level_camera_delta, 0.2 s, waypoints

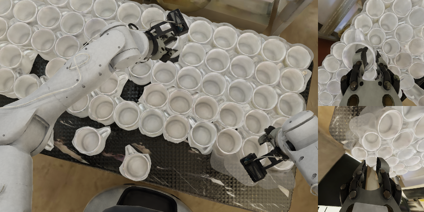R 320 937 68, 0 100 0, -53 0 85, 30. L 40 956 371, 56 77 29, 44 2 -90, 19. Camera 1144, 0 98 19, 100 0 0

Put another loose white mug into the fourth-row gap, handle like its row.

R500500499501500501501 L491515495500502500493
